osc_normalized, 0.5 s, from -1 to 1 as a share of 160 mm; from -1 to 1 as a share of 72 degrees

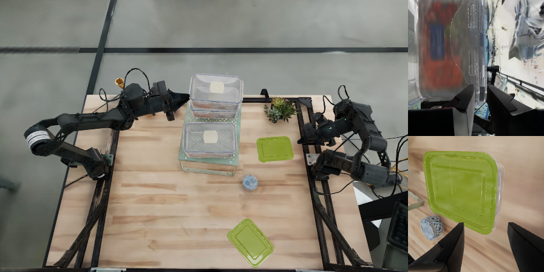R 103 -382 106, -6 63 -77, 7 -77 -64, 35. L 201 84 286, 27 -96 1, 0 1 100, 12. Camera -299 14 1037, 42 1 -91, 1 -100 -1

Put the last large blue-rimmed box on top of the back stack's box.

[0.000, 0.000, 0.000, 0.000, 0.000, 0.000, 0.10, -0.006, 0.014, -0.016, -0.020, -0.007, 0.002, 1.00]
